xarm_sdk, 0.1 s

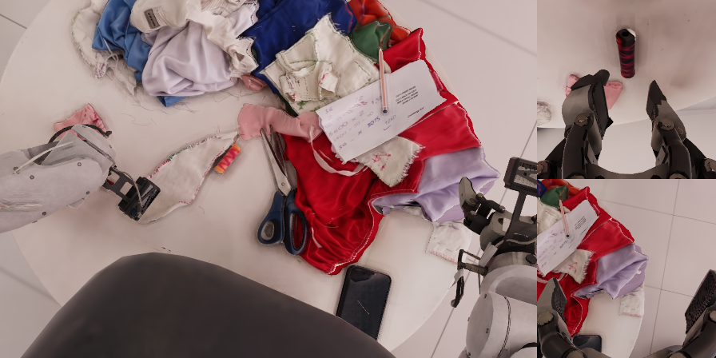R 456 -244 290, 79 12 -59, 17 -99 2, 121. L 244 378 51, 5 25 -97, -99 17 0, 34. Camera 192 -1 1118, 16 8 -98, 42 -91 0
right.set_servo_cartesian([456.1, -243.8, 289.6, 178.2, -53.5, 11.1])
right.set_gripper_position(850)
left.set_servo_cartesian([243.5, 377.7, 50.9, -179.7, 14.9, -99.6])
left.set_gripper_position(243)

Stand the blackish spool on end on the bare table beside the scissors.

left.set_servo_cartesian([242.9, 376.9, 48.4, -179.8, 14.9, -99.5])
left.set_gripper_position(204)
